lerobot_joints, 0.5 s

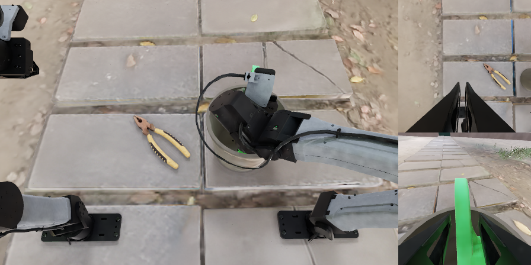R joints 56 76 48 -22 60 43, 288 -137 197, 90 -21 -39, -20 -98 6, 50. L joints 13 80 104 -88 7 12, 275 353 300, 45 -2 -89, -1 -100 1, 12. Camera -91 8 712, 46 -1 -89, -1 -100 1
{"right_j1.pos": 56.3, "right_j2.pos": 76.2, "right_j3.pos": 48.2, "right_j4.pos": -22.4, "right_j5.pos": 59.7, "right_j6.pos": 42.6, "right_grip.pos": 51, "left_j1.pos": 13.2, "left_j2.pos": 79.8, "left_j3.pos": 104.0, "left_j4.pos": -88.2, "left_j5.pos": 7.0, "left_j6.pos": 12.1, "left_grip.pos": 13}

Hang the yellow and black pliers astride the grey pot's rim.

{"right_j1.pos": 59.9, "right_j2.pos": 75.7, "right_j3.pos": 51.4, "right_j4.pos": -32.1, "right_j5.pos": 61.5, "right_j6.pos": 48.8, "right_grip.pos": 52, "left_j1.pos": 6.4, "left_j2.pos": 83.0, "left_j3.pos": 99.3, "left_j4.pos": -87.7, "left_j5.pos": 5.1, "left_j6.pos": -1.3, "left_grip.pos": 59}
